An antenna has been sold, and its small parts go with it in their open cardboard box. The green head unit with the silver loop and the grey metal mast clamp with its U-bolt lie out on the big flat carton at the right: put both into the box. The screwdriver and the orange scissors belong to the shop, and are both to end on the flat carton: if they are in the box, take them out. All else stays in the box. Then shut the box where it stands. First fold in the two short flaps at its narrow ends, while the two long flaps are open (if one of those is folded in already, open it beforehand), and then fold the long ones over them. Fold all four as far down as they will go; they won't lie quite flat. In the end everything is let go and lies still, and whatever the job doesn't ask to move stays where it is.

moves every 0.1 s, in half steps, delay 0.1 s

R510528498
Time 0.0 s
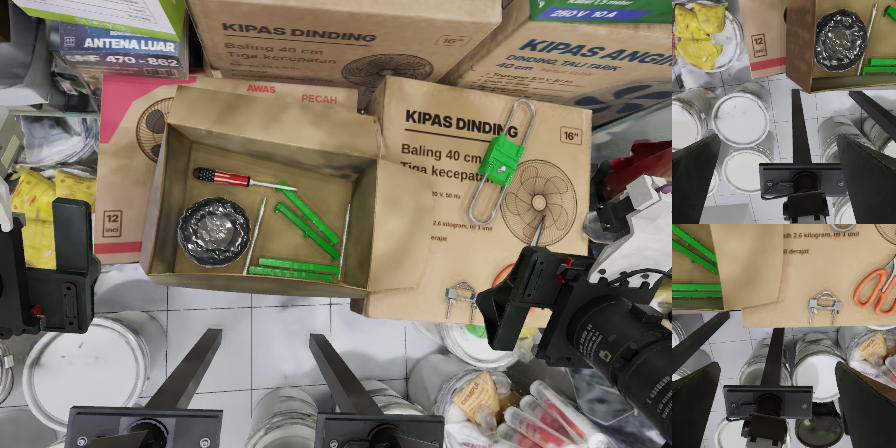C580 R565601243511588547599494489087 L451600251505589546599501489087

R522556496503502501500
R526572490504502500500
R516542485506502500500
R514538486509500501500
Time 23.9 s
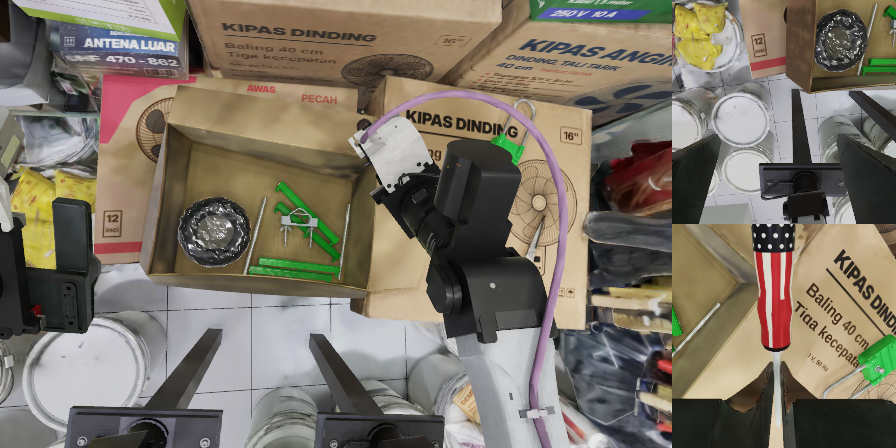C580 R550635280498575566577459548004 L451600251505589546599501489087

R566496500496528500496
R566504499493526498496
R573506496491528499496
R587502499491534499496
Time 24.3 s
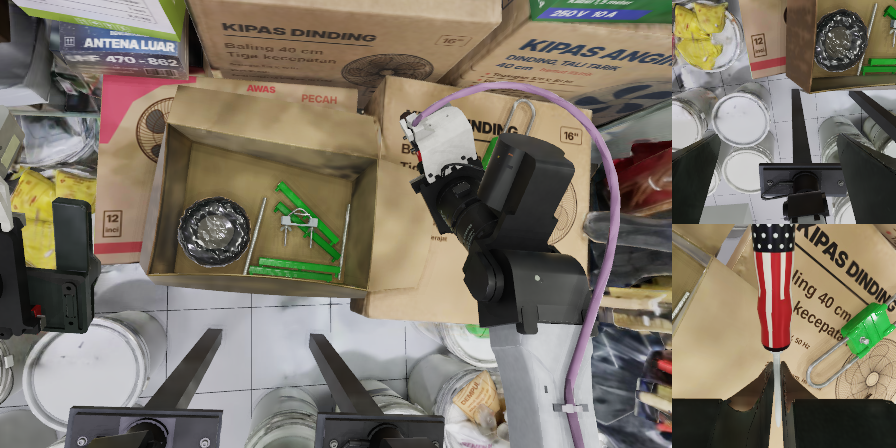C580 R560635280506576564582460540004 L451600251505589546599501489087

R568502500494528500496
R566502499493528498496
R574502498491528499496
R587502499491534499496
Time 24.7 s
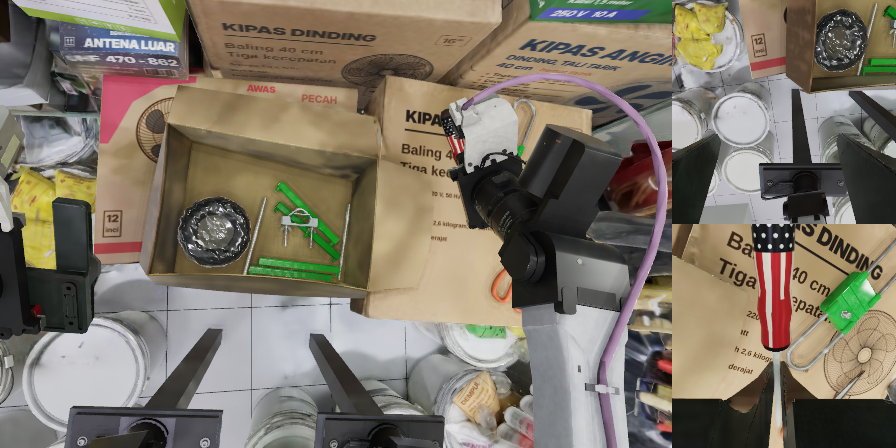C580 R574634281515579560588462528004 L451600251505589546599501489087

R570504497493528498496
R567504496493528498496
R571504496491530499496
R587504499491534499496
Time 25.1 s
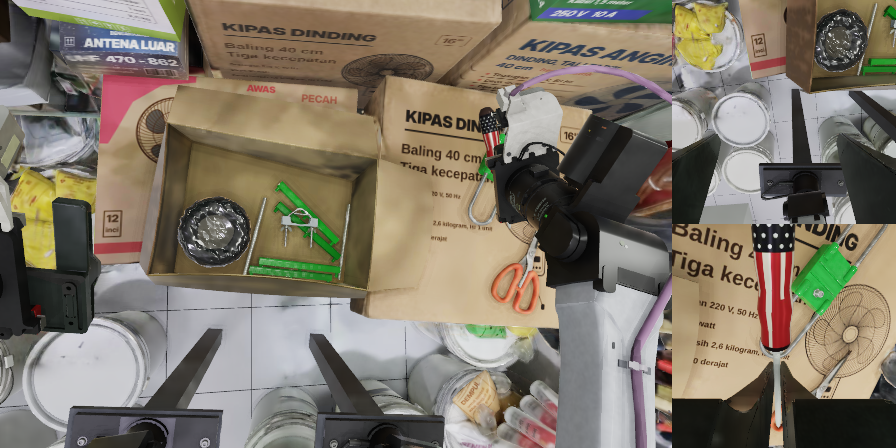C580 R585634281521580556591463519004 L451600251505589546599501489087

R567508496493528498496
R567512496493528498496
R570514499491532499496
R582518503489536500496
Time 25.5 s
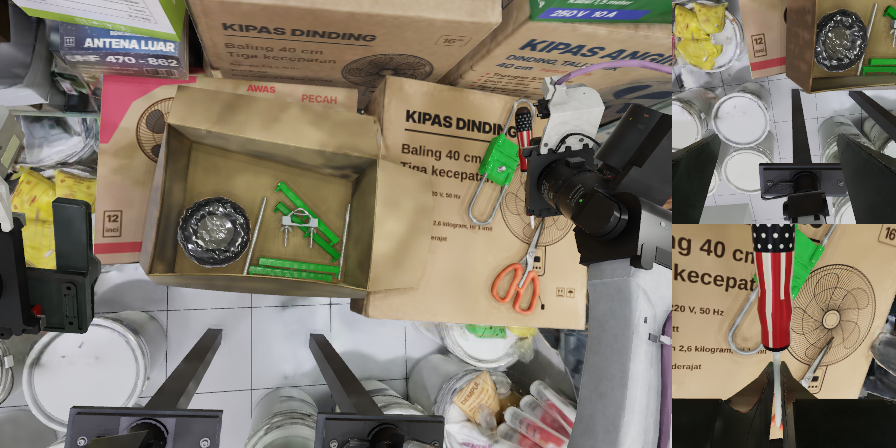C580 R597635282528582550593463507004 L451600251505589546599501489087

R584532502487540501496
R581542504487542501496
R570544503489538500496
R560554507489538500496
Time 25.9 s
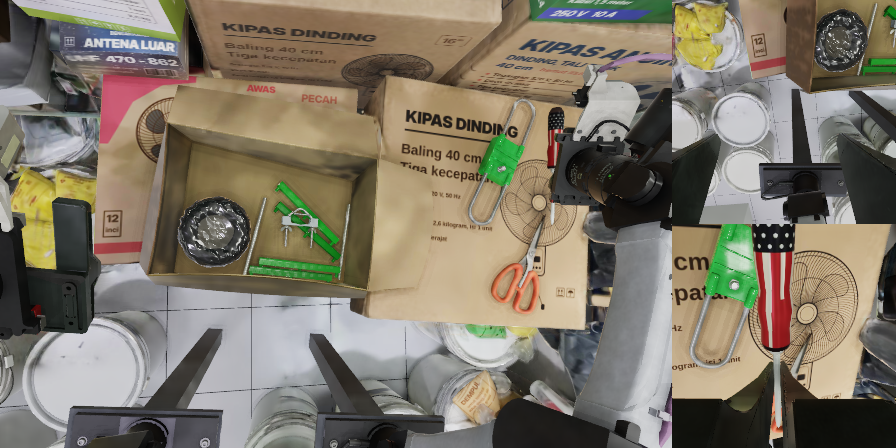C580 R612641285536585539593465490004 L451600251505589546599501489087

R553564510487538501496
R547572512487540501496
R543582512488540502496
R537578507490538502496
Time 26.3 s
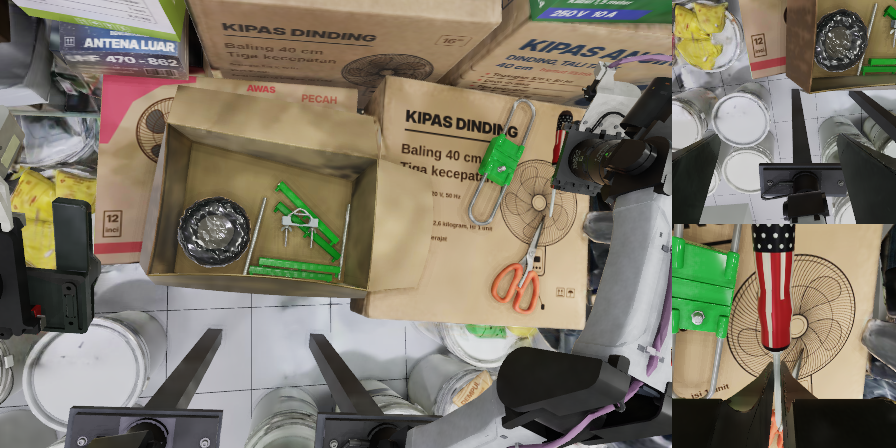C580 R619653288539587528591466477004 L451600251505589546599501489087

R532568505489534500496
R527554503491530499496
R518534502494522496496
R513530495494516496496
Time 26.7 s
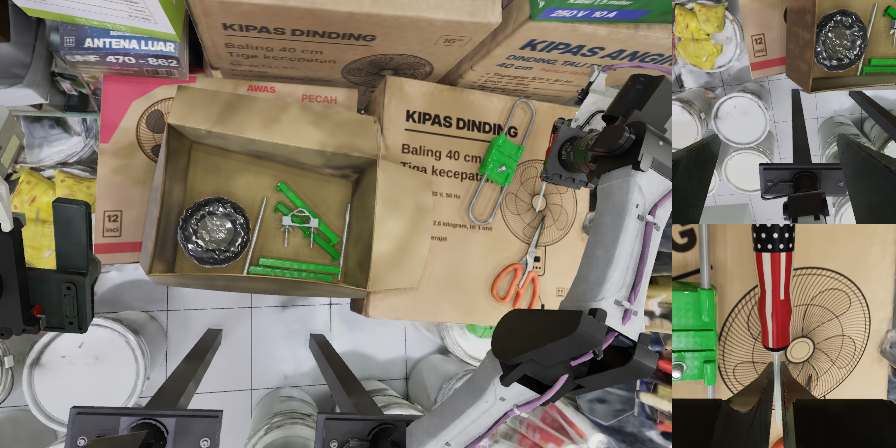C580 R622662290541589521589467468004 L451600251505589546599501489087

R510528492494512496496
R511530494494510496496
R509534495495510498496
R507536491493508498496
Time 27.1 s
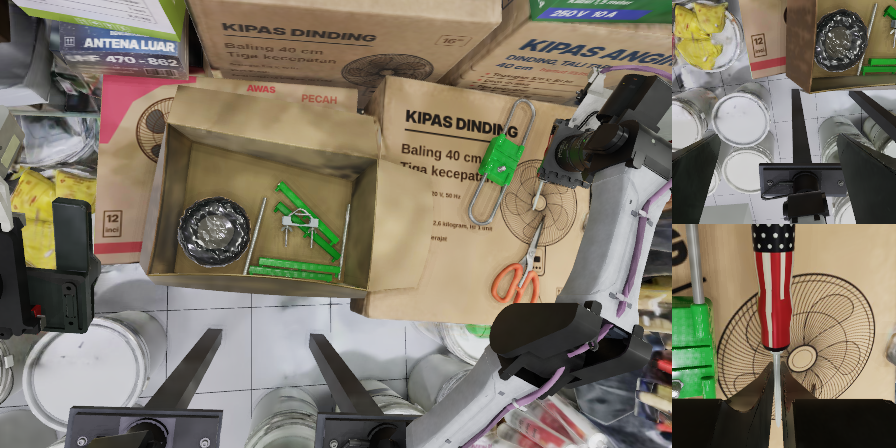C580 R623663291542589521588467466004 L451600251505589546599501489087

R507536491493508498496
R507536489492508497496
R506540487492508497496
R503538484491508499496
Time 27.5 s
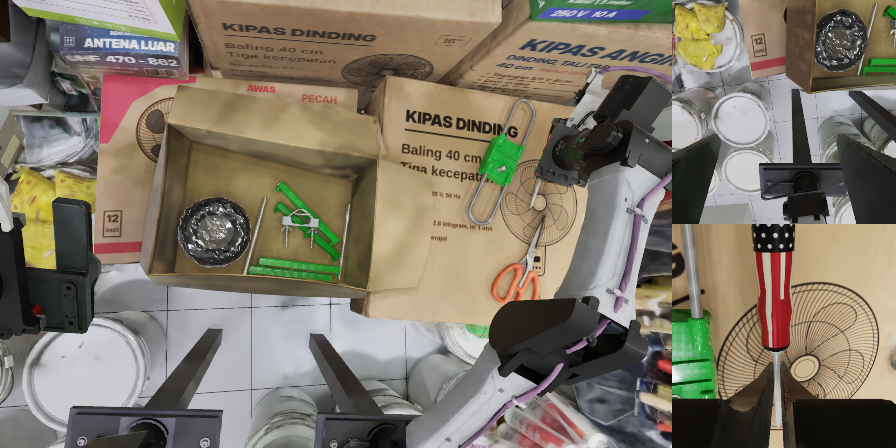C580 R624665293543587523587467464004 L451600251505589546599501489087

R498538477487508501496
R498534477487506501496
R498534477487506501496
R498534477487506501496
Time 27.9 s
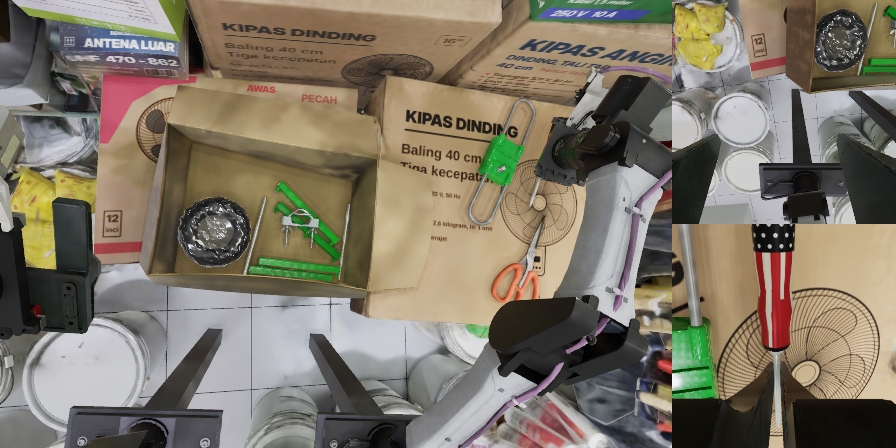C580 R624666292543588522587467463004 L451600251505589546599501489087

R498534477487506501496
R498534477487506501496
R500532477487506501496
R500534477487506501496
R499530479487504501496
R497524482489504500496
R497522482491504499496
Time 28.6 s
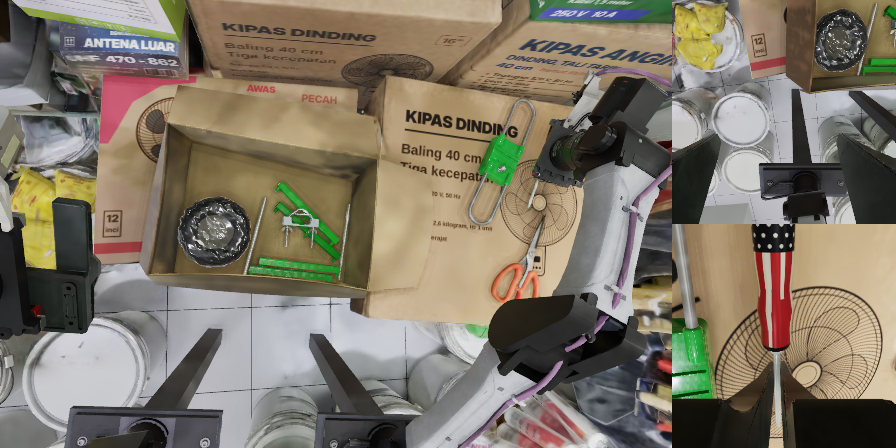C580 R624667292543588520587466463004 L451600251505589546599501489087

R498518484491504499496
R499516485492504501496
R499510487494504500496
R501510491496504500496
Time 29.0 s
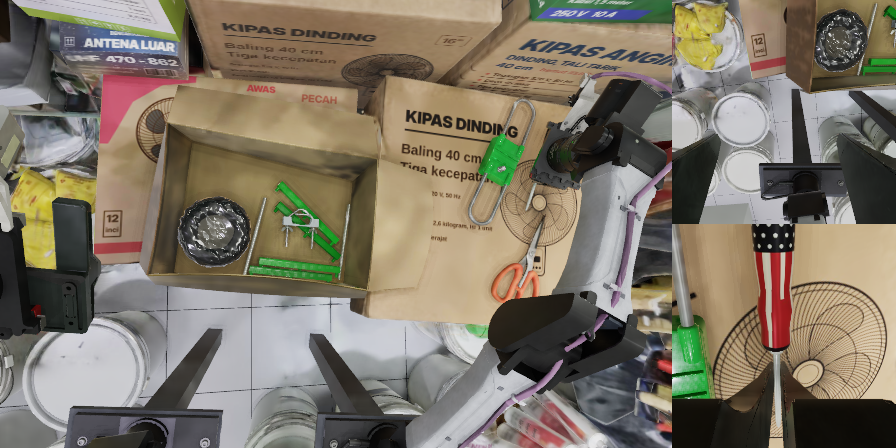C580 R624669290542589518587466464004 L451600251505589546599501489087

R502508493
R502508493
R502506493
R502506493
R502506493
R502506493
R502506493
R502506493
R502506493
R502506493
R502506493
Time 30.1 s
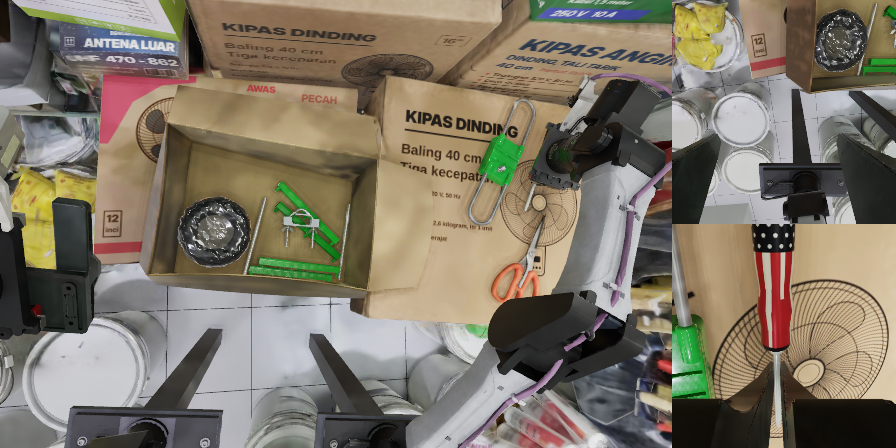C580 R624669290543589518586466463004 L451600251505589546599501489087

R502506493
R500508494
R500508494497500499520
R500508494497500499520
R499506492496500500515
